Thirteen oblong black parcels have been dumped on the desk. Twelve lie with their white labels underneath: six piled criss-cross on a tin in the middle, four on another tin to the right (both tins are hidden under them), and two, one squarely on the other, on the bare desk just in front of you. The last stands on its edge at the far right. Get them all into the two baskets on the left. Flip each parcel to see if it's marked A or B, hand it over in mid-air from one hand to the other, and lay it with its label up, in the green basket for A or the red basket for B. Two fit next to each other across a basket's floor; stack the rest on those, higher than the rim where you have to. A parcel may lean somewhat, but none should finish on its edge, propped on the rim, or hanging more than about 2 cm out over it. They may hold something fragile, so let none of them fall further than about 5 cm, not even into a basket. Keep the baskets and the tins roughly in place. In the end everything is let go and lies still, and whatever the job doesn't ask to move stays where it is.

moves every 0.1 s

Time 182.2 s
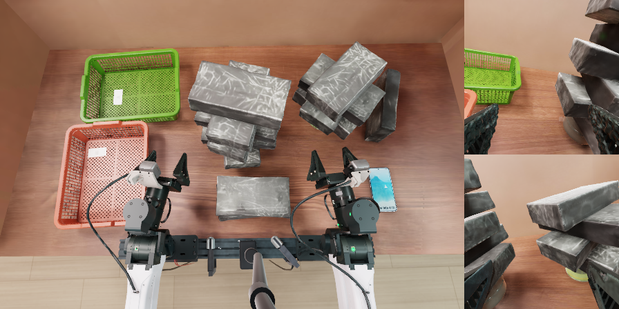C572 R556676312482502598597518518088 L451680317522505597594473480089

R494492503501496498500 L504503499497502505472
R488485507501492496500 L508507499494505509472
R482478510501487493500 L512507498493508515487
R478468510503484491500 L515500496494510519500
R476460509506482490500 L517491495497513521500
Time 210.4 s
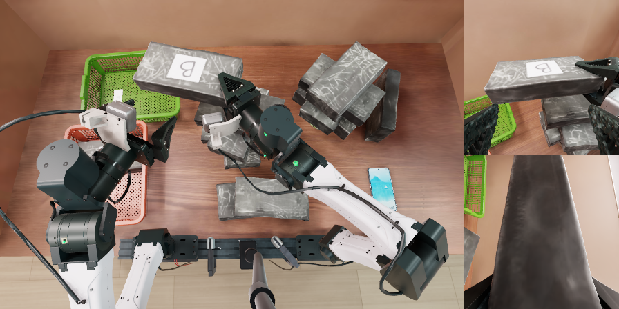C572 R488635338443505582497400504049 L458622319544520588590495456088

R504490502505500497490 L501487499504500501500
R504490502504500500490 L500488499503499501500
R504489502 L500488499503499501500
R504490502 L500490499
R503491501 L499494499
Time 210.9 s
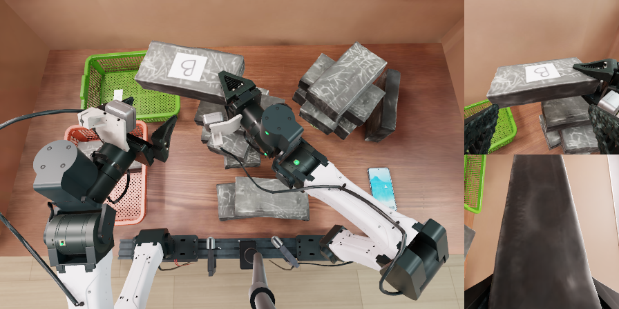C572 R489634339444504582494400501049 L459619318544518588589497455088

R501494500 L498497500
R500496499 L498499501
R500497499
R501498499
R501498499
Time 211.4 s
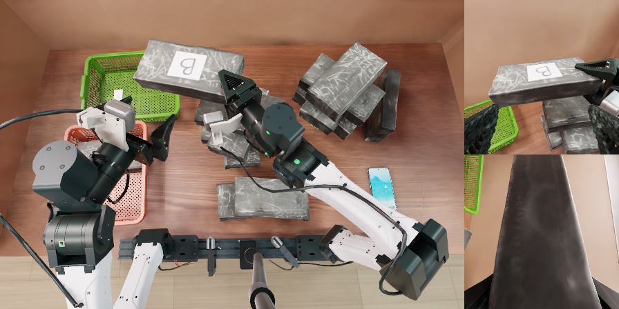C572 R489633339443503582495400500049 L459618319543517589590498457088

hold
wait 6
L500500500490496478500
L500500500481492457500
L500500500473489440500
L500500500469487432500
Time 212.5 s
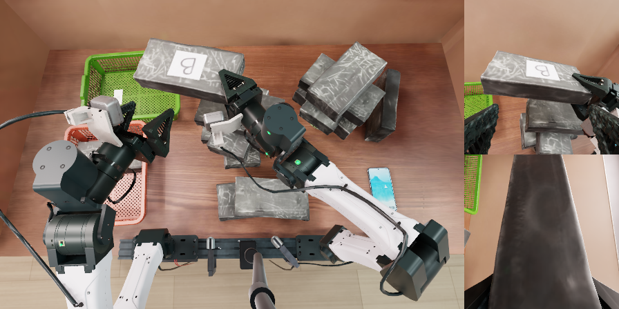C572 R489633338443503582495400500049 L459618319543517589585458467088

L499500500467487427500
L499500500467486425500
L504506504476487440500
L509513508485488455500
L511527514489487466500
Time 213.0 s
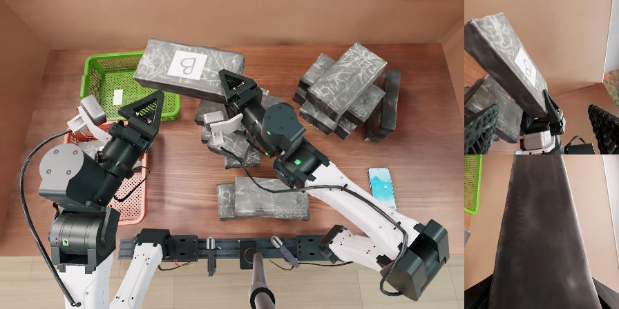C572 R489633338443503582496400500049 L463616319543508590534406492088

L507539520488484471500
L504543523489482473500
L502542523491480474500
L500538524492482478500
L498535526492484483500
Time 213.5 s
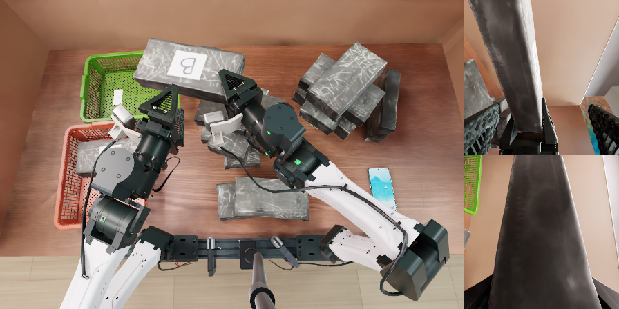C572 R489633338443503582496400500049 L469624327532500595502400499088

L498531531493488489500
L500528532493492494500
L502525531494495498500
L503521529495497500500
L501516522496498500500
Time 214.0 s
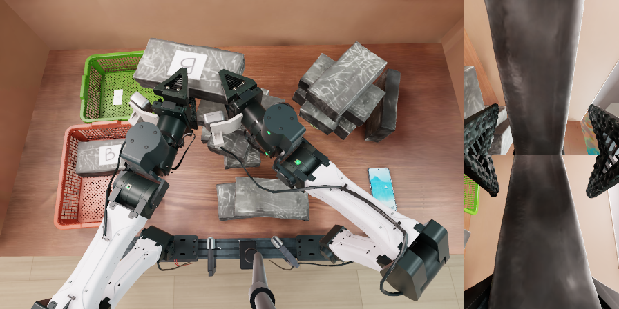C572 R489633338443503582496400500049 L472632341525504597497400506088

L498508515
L496501507500499499460
L495498503501499499460
L495497501501499499460
L495500501500499499460
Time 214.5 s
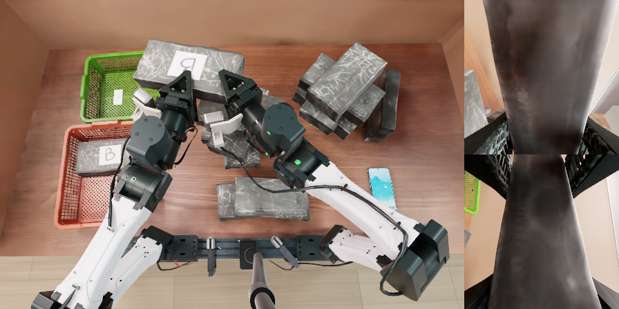C572 R489633338443503582495400500049 L472633343524505597496400506048

L495500501500499500460
L495500501500499500460
L495500501500499500460
R500500500500500500540 L496500501
R500500501500500500540 L496500501
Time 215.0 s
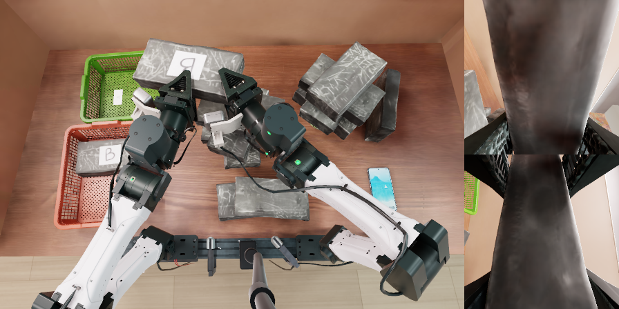C572 R489632338443501582496400499072 L471633344525505597496400506048

R500502501499500499530 L497500500
R499506502
R499507502
R499506502
R498505502
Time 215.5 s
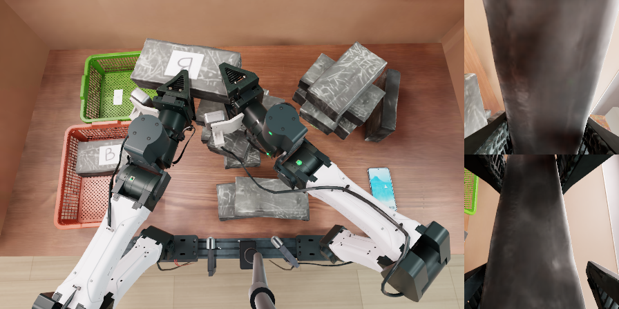C572 R489631338443502582496400500087 L470633344523505597496400506048

R503505496 L493500500
R508504489 L485501501
R514505482 L474503495498499500490
R518507476 L469506486496500501490
R512513482 L480503486
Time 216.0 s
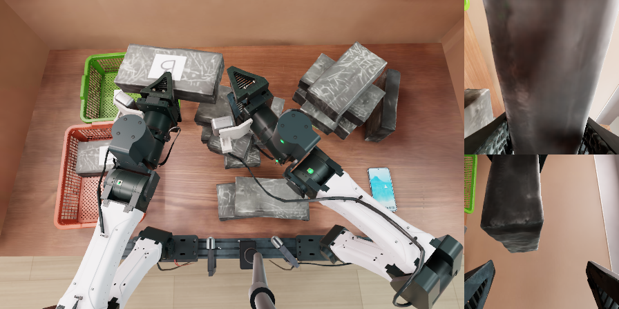C572 R494628333443499582498400498087 L459634343517509598496401509048

R512519488498499497500 L484504482498503501490
R514524492497498497500 L483513478495503502490
R517525491497497497500 L476516475494501502490
R521524493498496497500 L475516473495500502490
R523525493497494497500 L477519474494501502490
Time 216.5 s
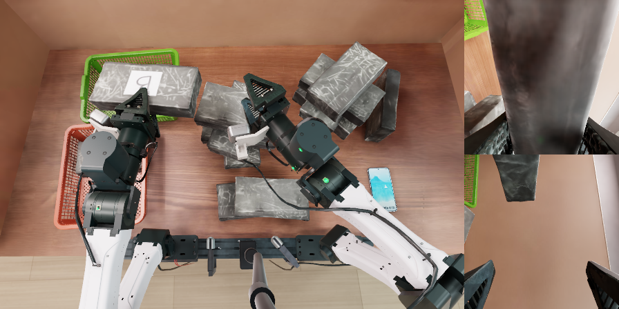C572 R503630331443499582498400498087 L446637333512515598496401516048

R523528495497493497500 L478523475493502503490
R522528494497492497500 L479524476493503502490
R520529493497491497500 L481524476494503502490
R518528493497490498500 L485523478494504502490
R518529492497489498500 L486524478494505502490
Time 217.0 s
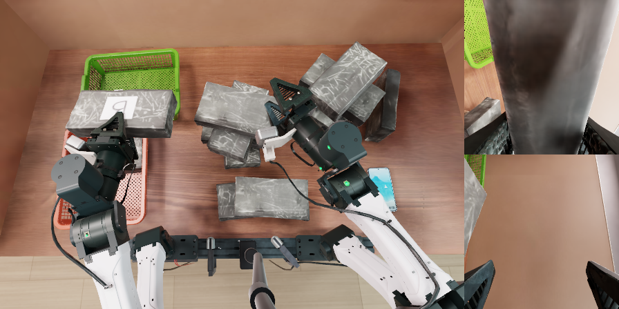C572 R516635331441500581497400498087 L432644322503525597496403525048

R519529492497489498500 L485526478494506502490
R514528491497489499500 L489523482496507502490
R513528490497488499500 L491524483496508501490
R514530491497488499500 L490525481496508501490
R513529491496489499500 L492523484497508501490
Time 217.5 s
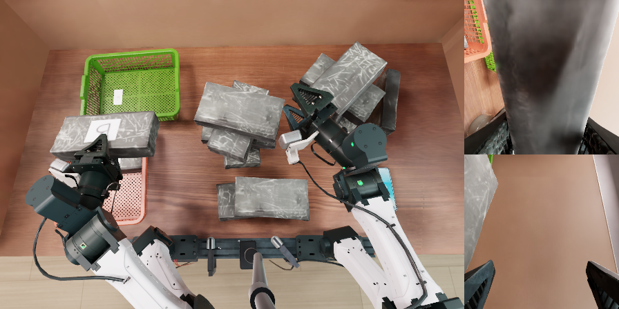C572 R527640331436500577497400497087 L420653312497534594494406533048

R512530490496488499500 L491523486498508502490
R514531489496488499500 L489525484498508502490
R511530490496489499500 L490522487498507502490
R510535490495487499500 L489521487499508503490
R512538491495486500500 L488521486500507503490
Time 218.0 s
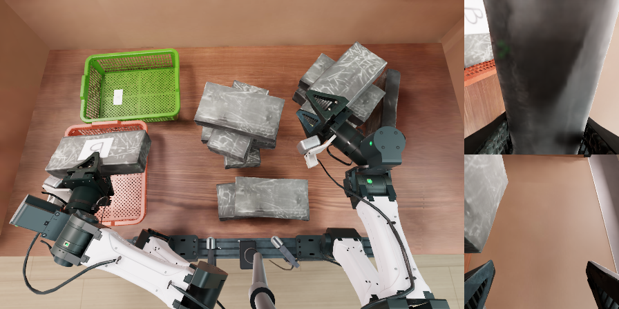C572 R536644330430498571496400493087 L412664304496543590490410542048

R510539492493487500500 L489515489502507504490
R505542490492486500500 L487514489502507506490
R503541488494485500500 L485516487502506506490
R503542489494486500500 L484515488502505506490
R498544488492486501500 L482516488502504507490
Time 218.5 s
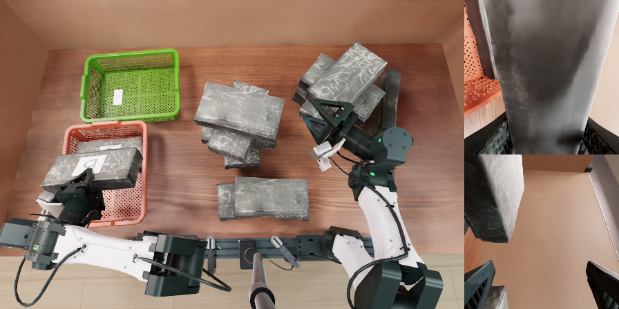C572 R540654330421499562495400493087 L403675297496549587490413549048

R493542487493486501500 L483517488502503506490
R491541488493487501500 L485517488502503504490
R492536489492489501500 L490515491502503502490
R492531490493492501500 L492514493502502502490
R491527490494493501500 L494511494502502502490
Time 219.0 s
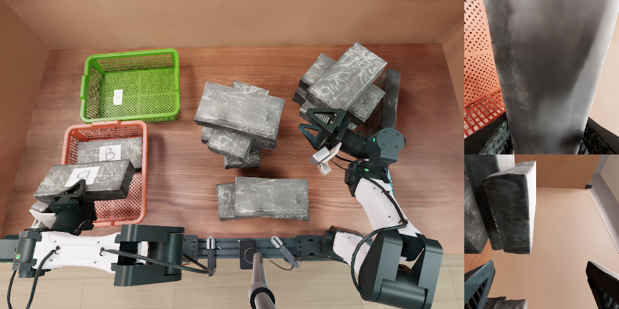C572 R539663328414500552496400493087 L396682291495552585494415552048

R490526491494494501500 L495511496
R490524491493495501500 L496510497503501500490
R490522491494495501500 L498508498503500499490
R489521491495495501500 L499507499503500499490
R489522491494495501500 L499508499504500498490
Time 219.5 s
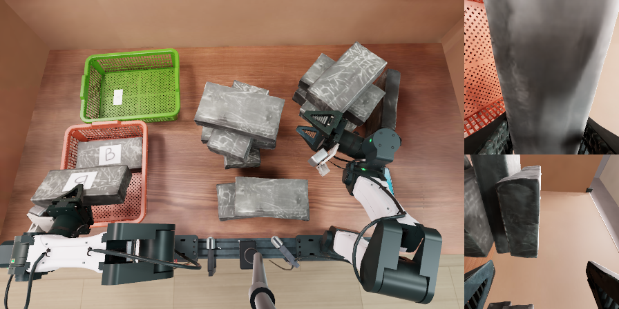C572 R538666328413500549496400493087 L393685289493554584496416554048

R489522491494495501500 L499509499504500497490
R490521491494495501500 L500508499504500497490
R491519491494496501500 L502506501504500498490
R492517490494496501500 L503503502504500498490
R493516491494497501500 L504503503505500497490
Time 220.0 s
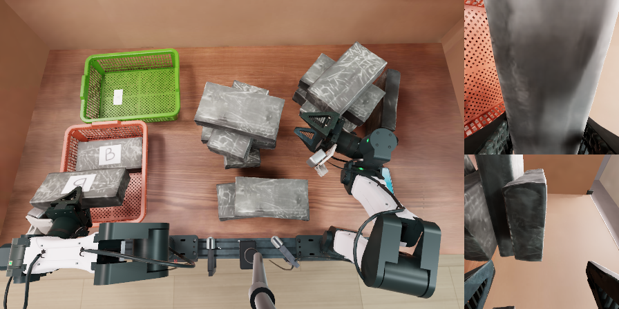C572 R537667328412501548496400494087 L391687288493555583496417555048

R493516491494497501500 L505502503505500497490
R493516491494497501500 L505502503505500497490
R495511494496498501500 L505502503505500497490
R497506496 L504500504505501498490
R498503498 L503499504504501499490
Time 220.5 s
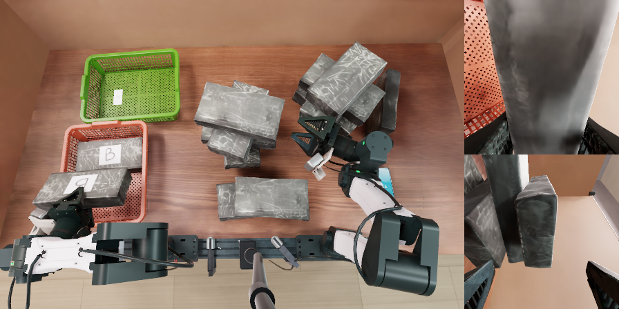C572 R535671326411502546497400498087 L392688288494554584494416553048

R499502499 L502498503503500499490
L501499502
hold
hold
hold
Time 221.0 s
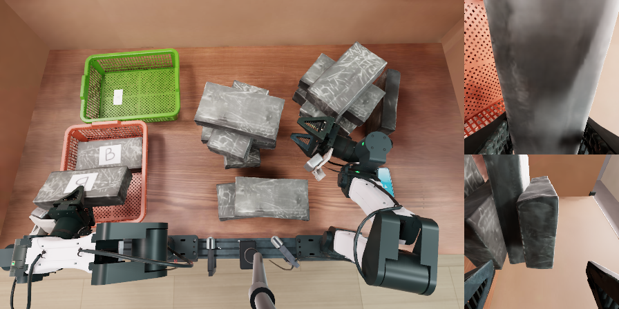C572 R535671326411502546497400498087 L393687289495552586494414551048

hold
R493500503 L501512501497502498490
R485500505 L502523502494504497490
R480500508 L502536504488504496490
R480499513501504500500 L502544507483503496490
R486497514502505499500 L503536505483501495490
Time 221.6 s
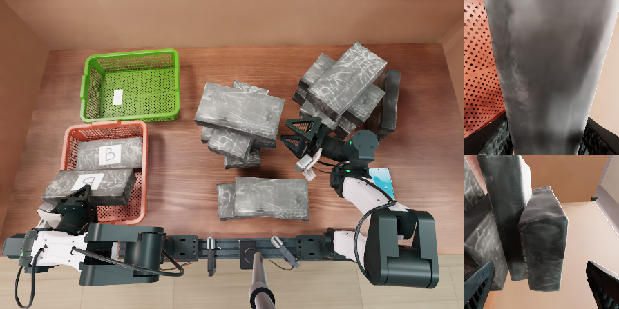C572 R526673325409503541498400501087 L392697291498559581498419559048

R487495516503506499500 L503538503483498493490
R486493518504506499500 L499540502482497495490
R485491520504505499500 L500538500484497495490
R486489521505505499500 L502532497487497494490
R487489521505505500500 L501521496490497496490
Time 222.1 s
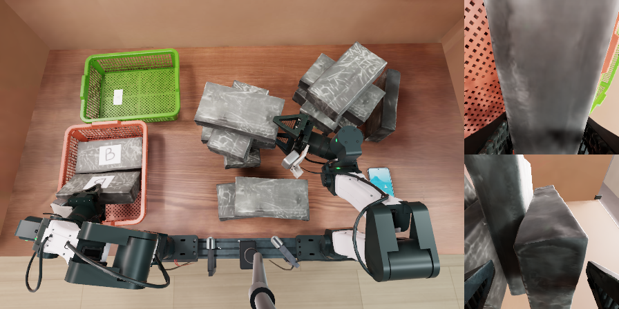C572 R519674328409504542497400503087 L393710292501570571494429570048

R487490520505505500500 L500513498491498498490
R489489518505505500500 L499508501488499499529
R491487517505504500500 L499506502485499499529
R495487515506504500500 L497506500480499499535
R498488513505504500500 L492505497475498500513
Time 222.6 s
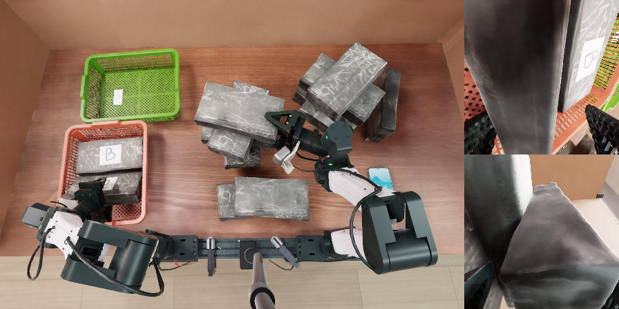C572 R515674331410504544497400503087 L396714294506578562492439579085

R500489511505503500460 L487506492472497502506
R501488510505503500460 L486509487470496502500
R501489510505503500460 L486510483470496503500
R501497507501502499460 L485509482472497504500
R501497507501502499460 L485505483477497505500
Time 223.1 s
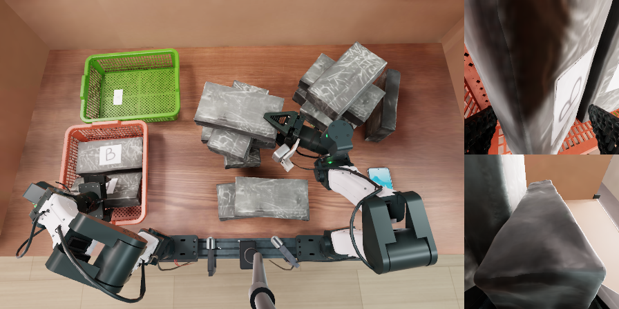C572 R514672332410502544497400500048 L397719290510593536491465593088

R501498506502502499460 L484502485481498506500
R502498504502502500460 L485496486487498506500
R502498504 L485493488490499506500
R501493504 L487486486493499506500
R501487503 L487479484494500507500
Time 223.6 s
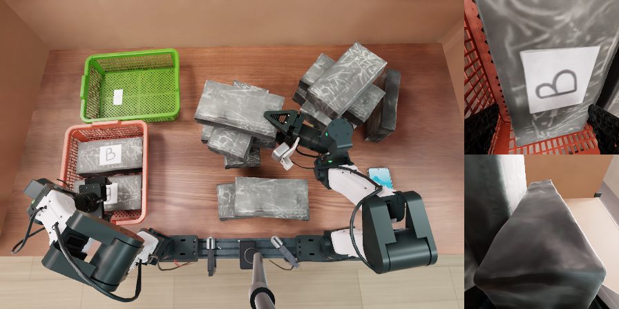C572 R515672333411503545497400500048 L398719286511596526489475596088

R500478502 L486466481495500508500
R499470499501500501490 L484455481496501509500
R495466500499498503490 L488451487498505510500
R490463500499496505490 L494452493500508510500
R489465498500495505490 L496463495501508510500
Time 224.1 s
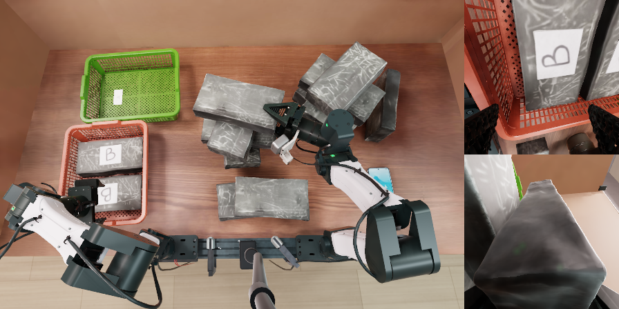C572 R514667336412506546496400507047 L399703282510596527492474596088

R487467497497494506490 L502466502503511510500
R485469497495494507490 L510466508505514509500
R485469497495493507490 L511466510506514508500
R484472498492493507490 L514464514508516509500
R484475499490492507490 L517464515509517509500
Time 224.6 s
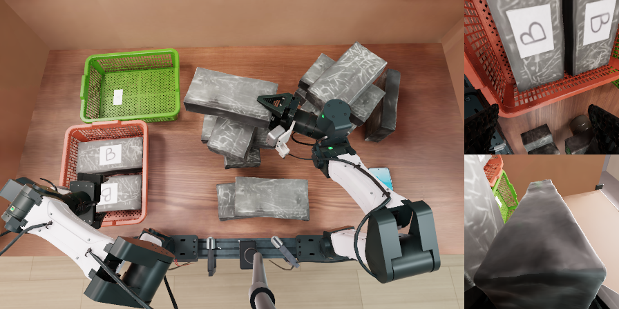C572 R509661337410506543501401516047 L407692285512593534507465593088

R485478498490492507490 L516467514508515509500
R485477498490492507490 L516466514509515509500
R484477497488492507490 L518465515509516509500
R485478497490492507490 L515469512508515509500
R486477497490492507490 L517468513510515510500
